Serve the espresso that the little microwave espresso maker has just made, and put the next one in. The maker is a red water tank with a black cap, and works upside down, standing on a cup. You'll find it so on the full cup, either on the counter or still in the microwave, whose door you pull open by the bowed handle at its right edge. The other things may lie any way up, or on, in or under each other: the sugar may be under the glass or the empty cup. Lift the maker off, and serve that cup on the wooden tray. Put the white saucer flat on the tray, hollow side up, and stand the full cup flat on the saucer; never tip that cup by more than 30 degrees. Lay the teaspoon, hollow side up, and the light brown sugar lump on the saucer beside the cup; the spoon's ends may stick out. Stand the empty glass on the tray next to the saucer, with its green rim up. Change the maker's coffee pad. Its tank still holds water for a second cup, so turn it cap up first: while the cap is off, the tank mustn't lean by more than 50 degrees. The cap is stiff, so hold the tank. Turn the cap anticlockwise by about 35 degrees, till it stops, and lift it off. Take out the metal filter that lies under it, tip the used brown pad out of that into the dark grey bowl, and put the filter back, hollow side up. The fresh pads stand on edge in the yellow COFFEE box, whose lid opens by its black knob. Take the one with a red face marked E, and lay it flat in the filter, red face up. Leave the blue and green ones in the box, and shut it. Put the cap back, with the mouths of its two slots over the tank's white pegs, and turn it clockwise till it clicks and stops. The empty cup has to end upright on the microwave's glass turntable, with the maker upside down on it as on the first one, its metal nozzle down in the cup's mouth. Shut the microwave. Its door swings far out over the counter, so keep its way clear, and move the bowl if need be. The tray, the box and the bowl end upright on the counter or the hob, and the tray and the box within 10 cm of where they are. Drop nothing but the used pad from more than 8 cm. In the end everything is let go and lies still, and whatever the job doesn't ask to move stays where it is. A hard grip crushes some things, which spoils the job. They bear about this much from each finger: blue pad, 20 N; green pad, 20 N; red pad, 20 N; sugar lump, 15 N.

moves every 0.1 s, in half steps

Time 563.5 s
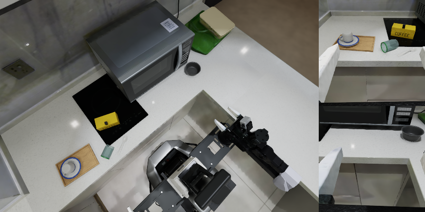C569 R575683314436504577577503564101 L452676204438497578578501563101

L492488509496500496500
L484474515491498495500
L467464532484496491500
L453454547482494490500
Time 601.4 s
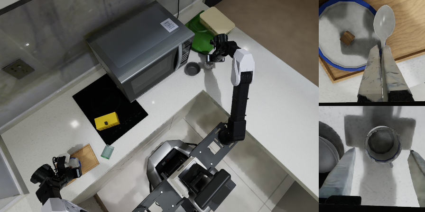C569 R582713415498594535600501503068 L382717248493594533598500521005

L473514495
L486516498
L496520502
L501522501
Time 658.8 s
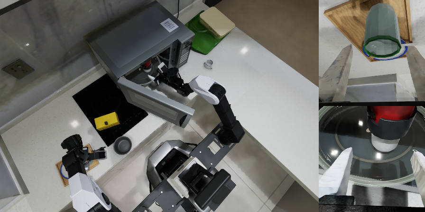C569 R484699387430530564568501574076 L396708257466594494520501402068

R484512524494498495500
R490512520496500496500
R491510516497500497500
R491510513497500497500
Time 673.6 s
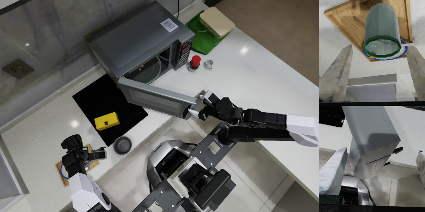C569 R538668324437554556567501574090 L396708257466594494520501402068

R533502556505518507500
R529508563507514507500
R534514573507518507500
R529514555504516504500
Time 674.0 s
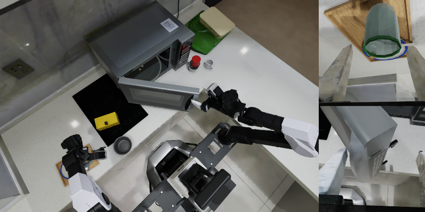C569 R543668335439546564573501568090 L396708257466594494520501402068

R523520552503514503500
R518526561504512504500
R520534574504514504500
R519532551500512500500
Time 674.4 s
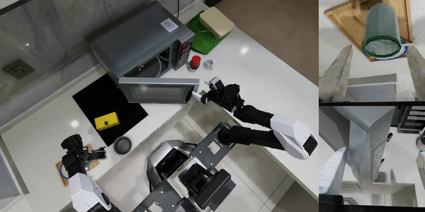C569 R545670346441540570577502564090 L396708257466594494520501402068

R514536550499506499500
R507530562503502503500
R509534572503504503500
R510536552
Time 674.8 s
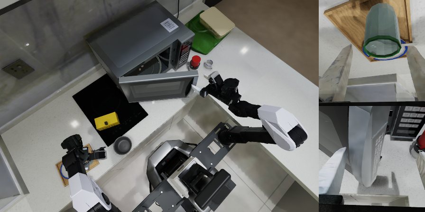C569 R546673357440535572577501564090 L396708257466594494520501402068

R508538542497504497500
R502528540500502500500
R501524538
R502526531497502500500
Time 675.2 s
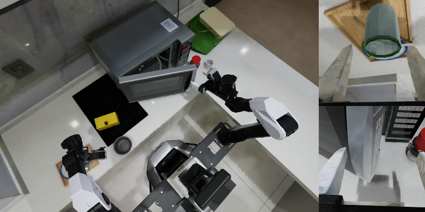C569 R546677364441534573578501563090 L396708257466594494520501402068

R502520525
R500514521500500500500
R500512518
R500512516500500500500
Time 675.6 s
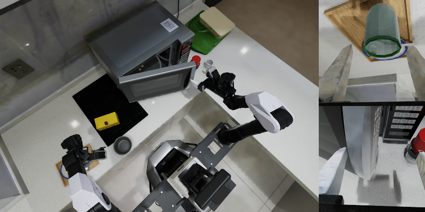C569 R546679368441533574578501562090 L396708257466594494520501402068

R500510516
R500508516501500501500
R499506513
R500506506
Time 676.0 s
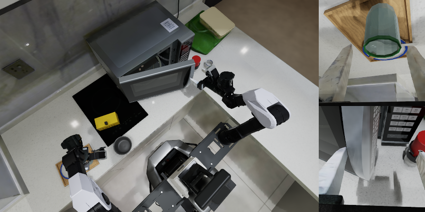C569 R546680371441532574578501562090 L396708257466594494520501402068

R501504501
hold
hold
R516492479
R531484458
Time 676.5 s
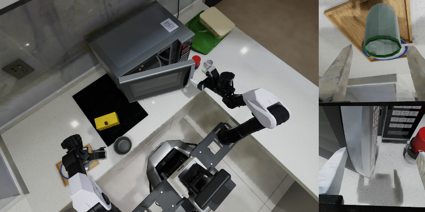C569 R548681369441534573578501563090 L396708257466594494520501402068

R544478459503492505500
R549474471509484511500
R552500514506484511490
R545522548506482511490
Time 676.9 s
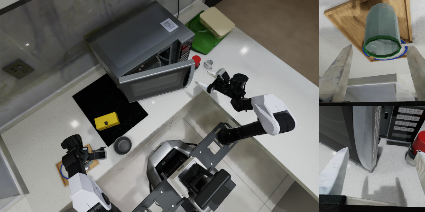C569 R554677365428525565567501574083 L396708257466594494520501402068

R536536556499488507494
R534550562495492506500
R527548564499486507500
R527554569501486508500
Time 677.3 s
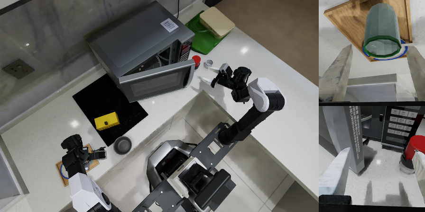C569 R559682376420519557558502581080 L396708257466594494520501402068

R522548554496492507500
R519550551496490507500
R516546557501484508500
R521550570503484508500
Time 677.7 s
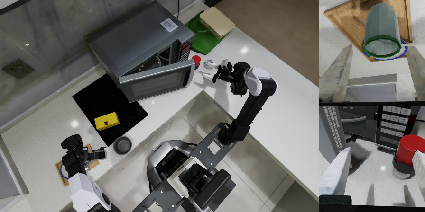C569 R562688386413513548549503587080 L396708257466594494520501402068

R517548550499490507500
R513548549501490508500
R510544552502484510500
R511544557503484508500
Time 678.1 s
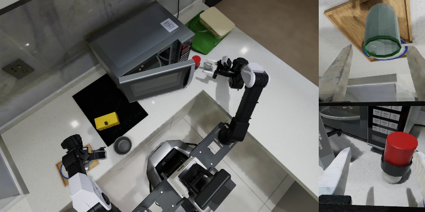C569 R565694396408506540540501592080 L396708257466594494520501402068

R509546548500488506500
R505532528499494504500
R496522520499492504500
R490516518503490503500
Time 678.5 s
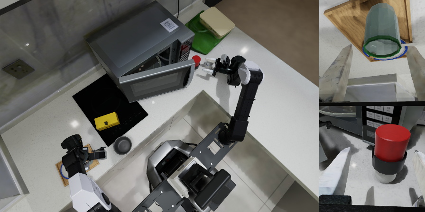C569 R565699402406503534534502594080 L396708257466594494520501402068

R487514521503490503500
R487514515500490503500
R487512512503492503500
R488510511501492501500
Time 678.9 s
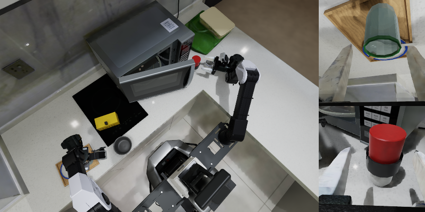C569 R564701405404501529529500596080 L396708257466594494520501402068

R488512511501492501500
R488510511500492503500
R488508508501494501500
R492508503
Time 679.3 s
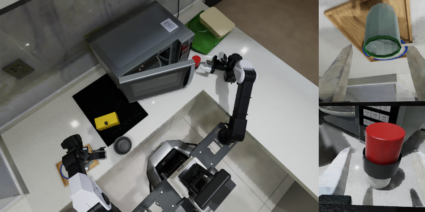C569 R563702407403500526526500597080 L396708257466594494520501402068

R494502500
R496500499
R496500499
R496500499
R496500499
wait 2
